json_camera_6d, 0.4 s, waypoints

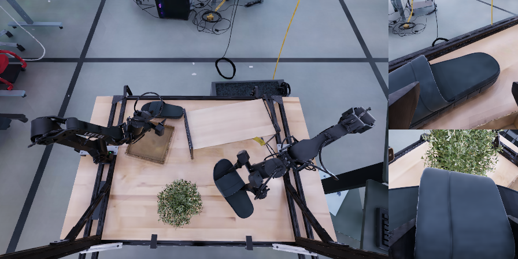R 151 189 699, -78 42 46, -46 -89 1, 66. L -182 -67 942, 53 -52 67, 82 51 -25, 79. Camera 931, -1 -41 -91
{"right": {"position": [0.151, 0.189, 0.699], "rotation": [-0.413, 0.204, -0.887, -0.463, -0.886, 0.013], "gripper": 0.066}, "left": {"position": [-0.182, -0.067, 0.942], "rotation": [0.213, -0.683, -0.698, 0.823, 0.510, -0.248], "gripper": 0.079}}

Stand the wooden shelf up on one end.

{"right": {"position": [0.151, 0.189, 0.699], "rotation": [-0.414, 0.205, -0.887, -0.464, -0.886, 0.012], "gripper": 0.028}, "left": {"position": [-0.114, -0.057, 0.959], "rotation": [0.389, -0.589, -0.708, 0.518, 0.776, -0.360], "gripper": 0.080}}
